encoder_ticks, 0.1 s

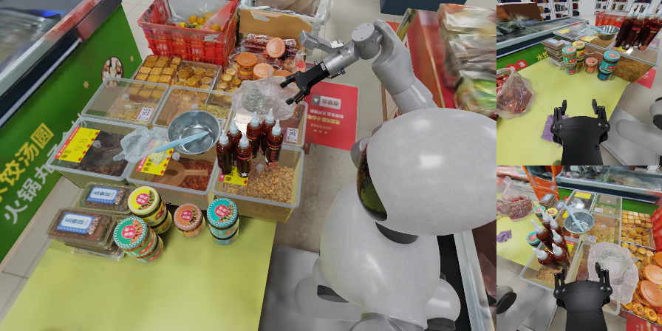R joints -66 45 105 -123 50 60 68, 255 -434 400, 75 28 -59, 36 -93 1, 71. L joints -47 119 76 -117 -77 -11 -43, 326 325 269, 58 -67 -47, -75 -66 1, 63. Camera 245 245 992, 11 -54 -84, -98 -21 1
1295,2556,3246,644,2622,2730,2821,71,1510,3397,2909,718,1171,1928,1556,63

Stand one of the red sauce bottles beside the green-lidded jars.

1295,2556,3246,644,2622,2730,2821,71,1495,3355,2829,639,1154,2019,1622,58
